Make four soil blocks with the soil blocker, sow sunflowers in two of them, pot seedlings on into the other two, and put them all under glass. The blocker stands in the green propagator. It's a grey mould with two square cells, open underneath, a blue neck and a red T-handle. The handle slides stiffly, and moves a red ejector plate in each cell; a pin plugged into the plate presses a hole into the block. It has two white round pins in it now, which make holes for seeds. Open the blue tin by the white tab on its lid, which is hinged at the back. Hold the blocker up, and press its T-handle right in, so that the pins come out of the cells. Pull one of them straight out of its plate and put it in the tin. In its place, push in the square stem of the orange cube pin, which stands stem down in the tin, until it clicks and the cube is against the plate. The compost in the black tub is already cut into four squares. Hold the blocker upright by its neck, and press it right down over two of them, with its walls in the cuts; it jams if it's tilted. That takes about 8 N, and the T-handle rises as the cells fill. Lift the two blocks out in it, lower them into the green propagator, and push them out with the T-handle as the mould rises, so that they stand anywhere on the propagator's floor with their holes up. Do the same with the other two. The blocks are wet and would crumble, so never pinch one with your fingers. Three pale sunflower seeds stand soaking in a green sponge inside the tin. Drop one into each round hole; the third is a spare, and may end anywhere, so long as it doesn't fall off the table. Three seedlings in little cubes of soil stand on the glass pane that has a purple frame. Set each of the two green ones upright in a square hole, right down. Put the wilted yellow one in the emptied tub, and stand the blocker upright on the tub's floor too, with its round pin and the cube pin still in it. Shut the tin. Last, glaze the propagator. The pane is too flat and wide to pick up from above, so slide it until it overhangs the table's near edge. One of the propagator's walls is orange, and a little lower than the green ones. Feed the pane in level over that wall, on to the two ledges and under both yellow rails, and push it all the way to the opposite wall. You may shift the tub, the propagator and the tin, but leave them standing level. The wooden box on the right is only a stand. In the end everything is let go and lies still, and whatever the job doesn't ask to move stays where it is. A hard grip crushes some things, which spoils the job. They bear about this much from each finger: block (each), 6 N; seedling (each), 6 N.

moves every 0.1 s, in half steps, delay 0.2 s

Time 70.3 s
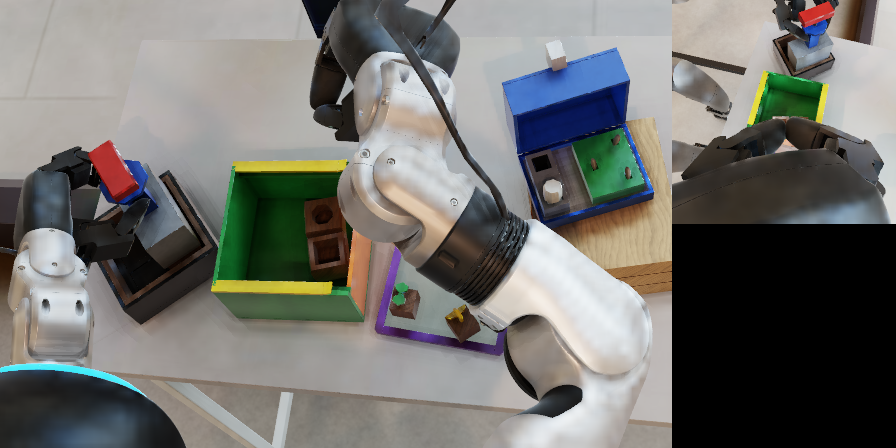C561 R464651347436576490487502599000e504639297 L409686353568557546448494585019e403671281

L499532492
L499530492
L501530492
L501532492
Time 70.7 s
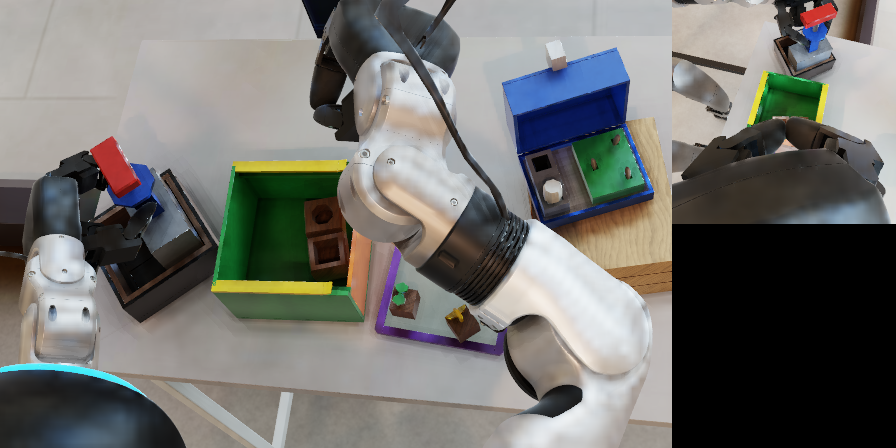C561 R464651347436576490487502599000e504639297 L409690354568557547448492585019e404671280

L501532492
L501528492
L501522492
L501518490
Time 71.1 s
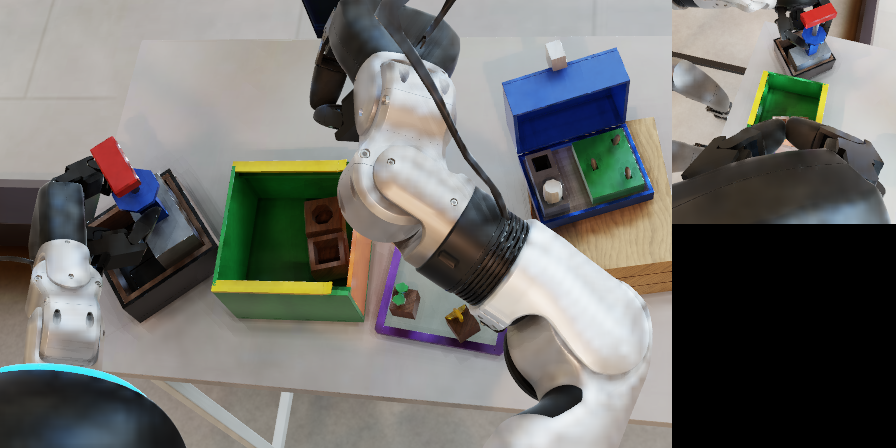C561 R464651347436576490487502599000e504639297 L409692354568557547448492585019e404671280

L501516490
L501516492
L501516492
L501516492
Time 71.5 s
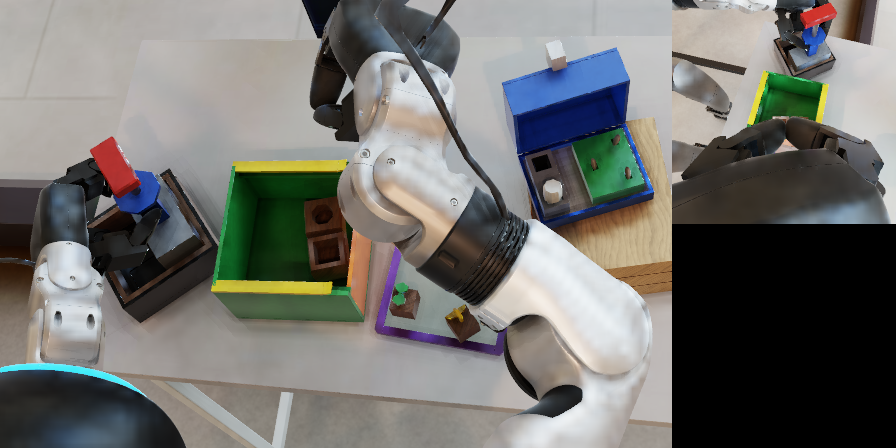C561 R464651347436576490487502599000e504639297 L409693354568556547448492585019e404671280

L501516492
L501516492
L501496492
L499476494
L499458496
L500444502
L509428505504504501490
L515418506506508501490
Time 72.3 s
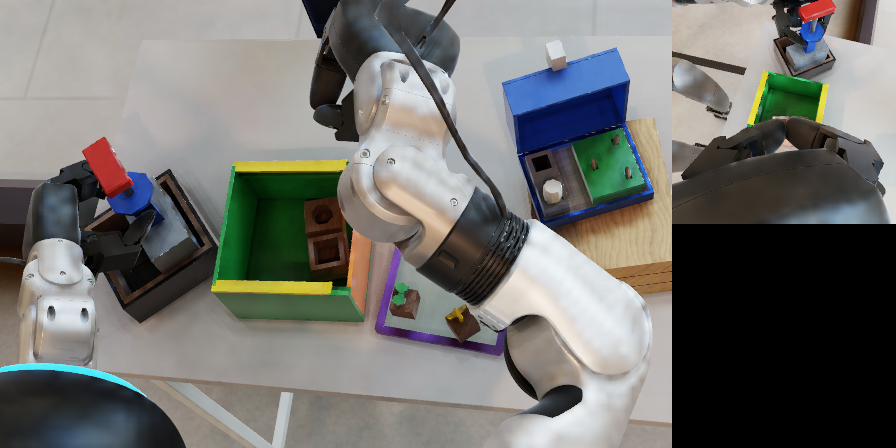C561 R464651347436576490487502599000e504639297 L408690352568558545447497585019e403671280

L534420499504516501490
L548426494504522501490
L561434490504526501490
L569454487504528501490
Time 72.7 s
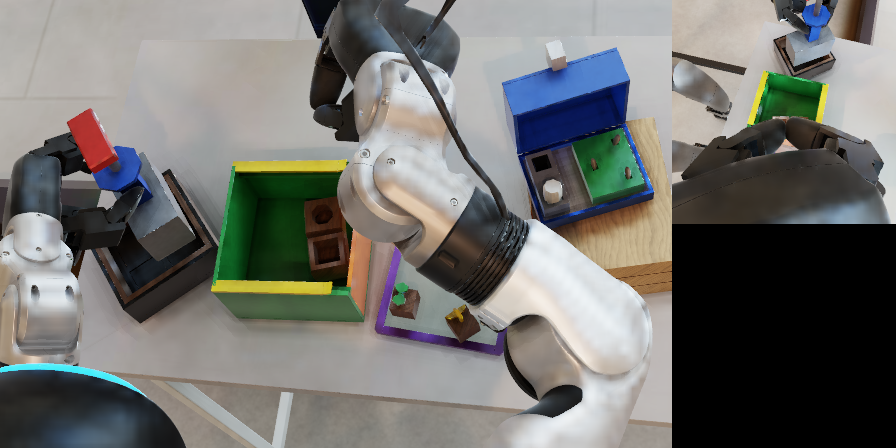C561 R464651347436576490487502599000e504639297 L410679352570558542450496587019e401669283

L579474485502532502490
L571488486502530500490
L571490488504532501490
L577490488506534499490
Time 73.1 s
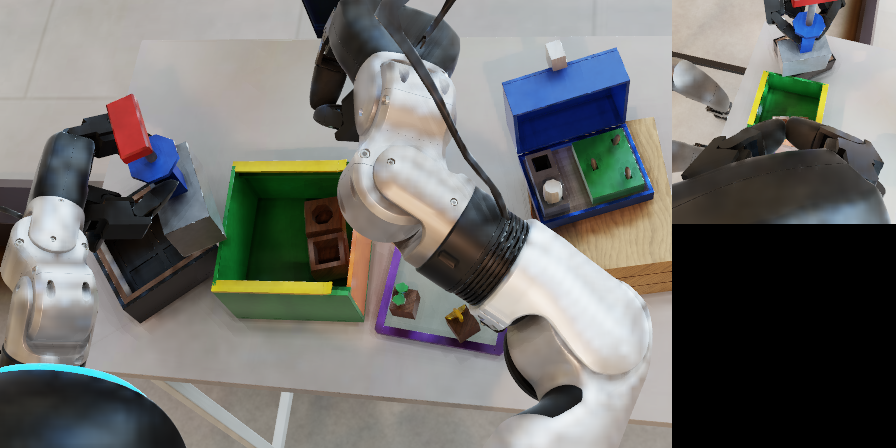C561 R464651347436576490487502599000e504639297 L423672349577558528468497595019e401667286

L573488488506532499490
R470504502 L552510493504522499490
R440508502 L530530500504512499490
R438510502 L517536504504506499490
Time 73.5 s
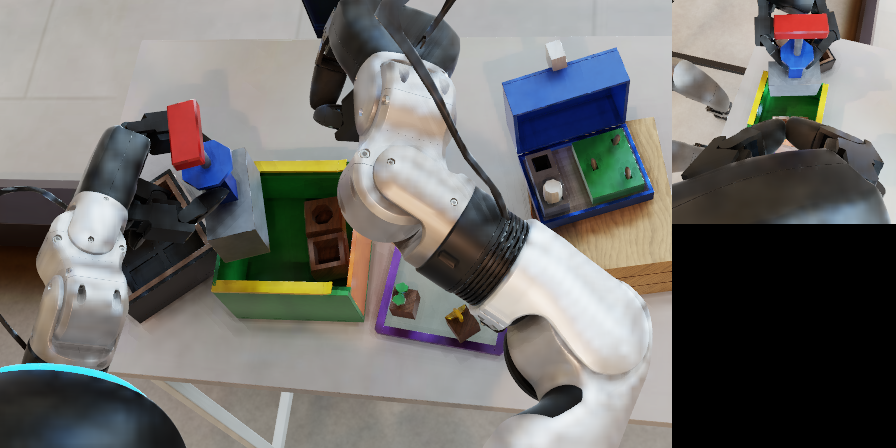C561 R463651347436576490487502599000e503639298 L435673347580558515485496599019e403667287

R448510507502506498500 L511538505
R451510509502506498500 L509534505
R448510507 L509532505
R465508507 L505520505
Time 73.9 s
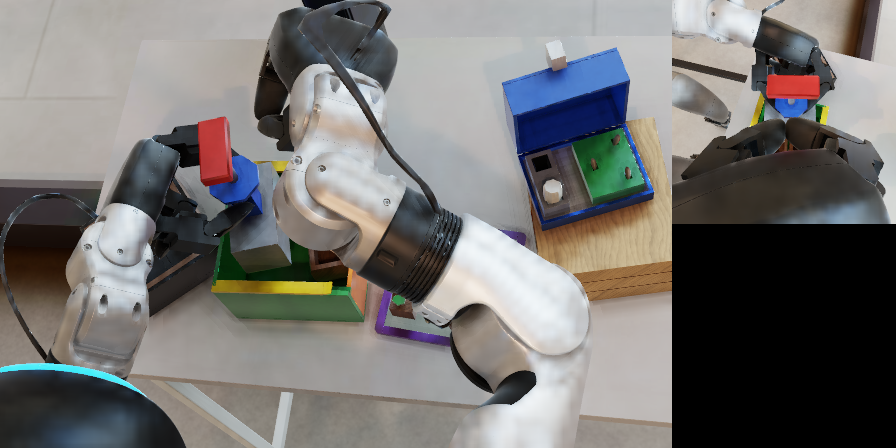C561 R451652347435575489486502599000e495640300 L438680347581558512488496599019e405669285

R476516505 L505508505
R483518506 L505498505
R484520504 L505494503
R488520504 L505492503
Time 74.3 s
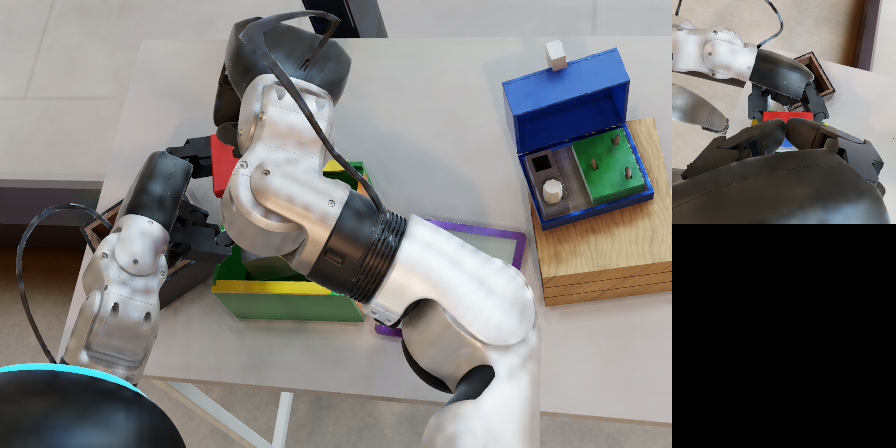C561 R444653347435575490487502599000e488640301 L438685347580558512488496599019e406670283

R490520503 L505490503
R492518503 L505490503
R490518501 L505492503
R492518501 L502492502
